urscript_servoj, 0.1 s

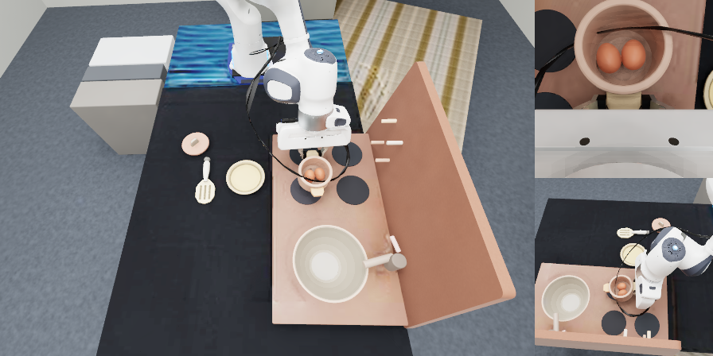R joints -2 22 19 -132 -47 166 -79, 530 203 123, 30 3 -95, 5 -100 -1, 36. Camera 940 91 770, -46 -3 -89, 1 100 -4
servoj([-0.0433, 0.3881, 0.3380, -2.2956, -0.8193, 2.8945, -1.3767])
rq_move(140)

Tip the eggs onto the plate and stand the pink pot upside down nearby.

servoj([-0.3233, 0.3279, 0.6201, -2.2975, -0.3494, 2.6883, -1.7533])
rq_move(174)
